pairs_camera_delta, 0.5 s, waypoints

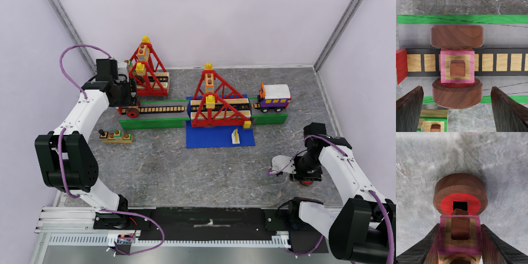R 400 159 804, 5 50 86, 2 -87 50, 31. L -278 -121 882, 2 -16 99, 100 -3 -3, 55. Camera 850, -3 -49 -87

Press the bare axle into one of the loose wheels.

R: position x=+0 y=+4 z=+10 rotation rx=+0.5 ry=+0.1 rz=+0.1 grip=-14 | L: position x=+0 y=+0 z=+0 rotation rx=+0.1 ry=+0.0 rz=+0.0 grip=+1
